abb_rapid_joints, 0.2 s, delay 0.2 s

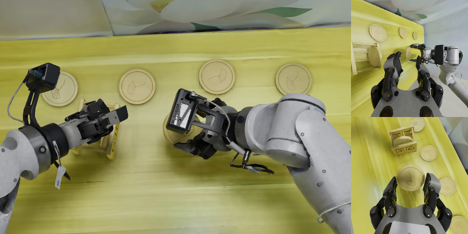R joints -55 -63 52 -87 -46 -38 52, 446 -31 113, 19 70 -69, 94 -33 -7, 73. L joints 73 -67 -76 -104 13 16 -57, 454 89 201, 45 -73 -51, -9 -61 79, 35. Camera 223 -6 1163, 23 -1 -97, -4 -100 0
T_ROB_R: MoveAbsJ [-54.7,-62.8,51.7,-86.8,-45.9,-37.8,52.3], vmax, fine, tool0;
T_ROB_R: g_MoveTo 72.7;
T_ROB_L: MoveAbsJ [73.4,-66.7,-76.2,-103.8,12.8,16.1,-57.0], vmax, fine, tool0;
T_ROB_L: g_MoveTo 35.1;

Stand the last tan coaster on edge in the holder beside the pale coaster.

T_ROB_R: MoveAbsJ [-55.8,-66.6,54.1,-85.7,-44.7,-39.8,43.4], vmax, fine, tool0;
T_ROB_R: g_MoveTo 58.5;
T_ROB_L: g_MoveTo 36.0;
